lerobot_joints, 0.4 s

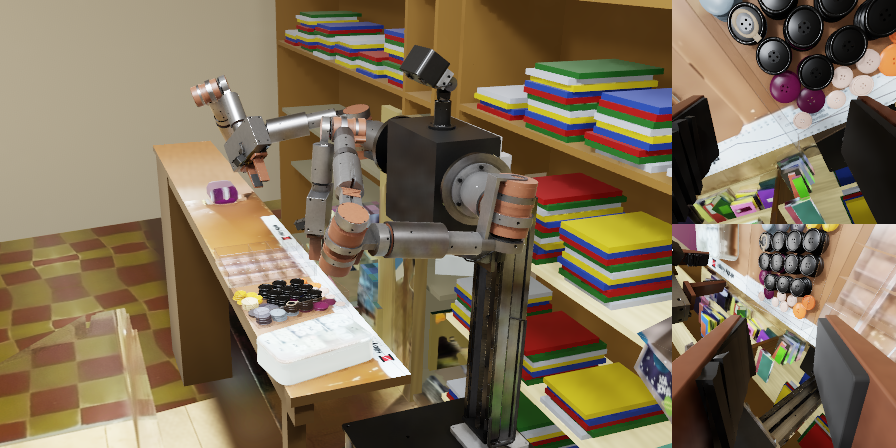R joints -13 65 56 -85 97 103 51, 418 -97 253, -15 65 -75, 31 -69 -66, 27. L joints -9 78 -22 -103 -99 111 -79, 354 165 150, 8 1 -100, -44 -90 -5, 53. Camera 854 1680 797, -32 -88 -34, -94 34 0
{"right_j1.pos": -12.6, "right_j2.pos": 65.2, "right_j3.pos": 56.5, "right_j4.pos": -84.5, "right_j5.pos": 97.3, "right_j6.pos": 103.1, "right_j7.pos": 50.7, "right_grip.pos": 37, "left_j1.pos": -8.8, "left_j2.pos": 78.0, "left_j3.pos": -22.1, "left_j4.pos": -102.8, "left_j5.pos": -99.5, "left_j6.pos": 111.3, "left_j7.pos": -79.2, "left_grip.pos": 74}

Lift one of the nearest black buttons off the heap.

{"right_j1.pos": -19.5, "right_j2.pos": 71.0, "right_j3.pos": 56.4, "right_j4.pos": -83.4, "right_j5.pos": 96.4, "right_j6.pos": 95.4, "right_j7.pos": 51.8, "right_grip.pos": 36, "left_j1.pos": -1.6, "left_j2.pos": 79.8, "left_j3.pos": -18.3, "left_j4.pos": -102.1, "left_j5.pos": -95.1, "left_j6.pos": 106.1, "left_j7.pos": -80.9, "left_grip.pos": 73}
